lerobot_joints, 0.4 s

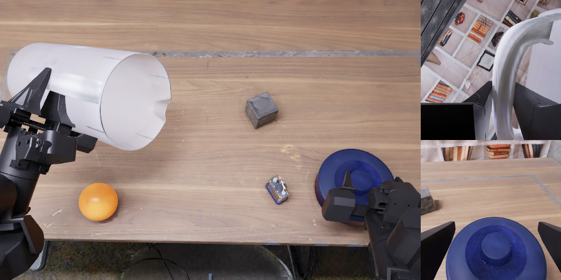R joints -7 79 28 28 0 1, 388 -297 130, 92 -11 -39, -13 -99 -1, 86. L joints 5 93 49 64 22 55, 472 229 329, 90 -29 31, 13 -52 -85, 15. Camera 152 1 794, 43 0 -90, 0 -100 0
{"right_j1.pos": -7.0, "right_j2.pos": 78.8, "right_j3.pos": 27.7, "right_j4.pos": 28.2, "right_j5.pos": -0.1, "right_j6.pos": 0.7, "right_grip.pos": 100, "left_j1.pos": 5.5, "left_j2.pos": 93.3, "left_j3.pos": 48.9, "left_j4.pos": 64.4, "left_j5.pos": 21.9, "left_j6.pos": 55.5, "left_grip.pos": 17}

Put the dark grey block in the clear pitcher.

{"right_j1.pos": -4.5, "right_j2.pos": 85.6, "right_j3.pos": 37.0, "right_j4.pos": 22.5, "right_j5.pos": -2.1, "right_j6.pos": -1.0, "right_grip.pos": 100, "left_j1.pos": 5.5, "left_j2.pos": 93.3, "left_j3.pos": 48.9, "left_j4.pos": 64.4, "left_j5.pos": 21.9, "left_j6.pos": 55.5, "left_grip.pos": 0}
